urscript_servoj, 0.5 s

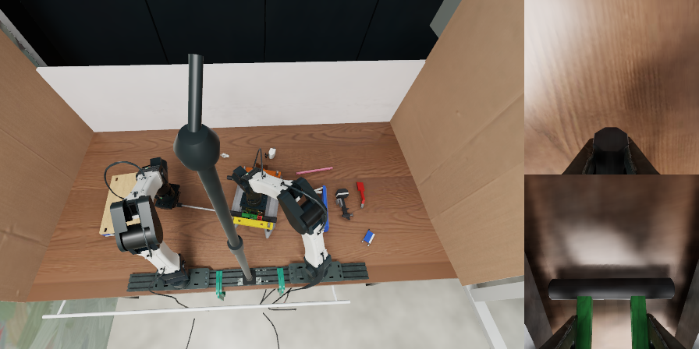R joints 39 112 75 -55 -4 52, 255 -25 39, -9 3 -100, -22 -98 -1, 42. L joints 11 97 63 -54 1 -67, 290 305 67, 2 0 -100, 98 -21 2, 18. Camera -149 -35 1010, 51 -3 -86, -5 -100 0
servoj([0.6889, 1.9614, 1.3060, -0.9626, -0.0765, 0.9062]) # right
rq_move(142) # right
servoj([0.1936, 1.6982, 1.0992, -0.9481, 0.0108, -1.1728]) # left
rq_move(208) # left

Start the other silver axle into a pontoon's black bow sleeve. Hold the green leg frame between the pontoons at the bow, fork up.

rq_move(255) # right
servoj([0.1613, 1.6783, 1.0681, -0.9405, 0.0094, -1.2079]) # left
rq_move(255) # left
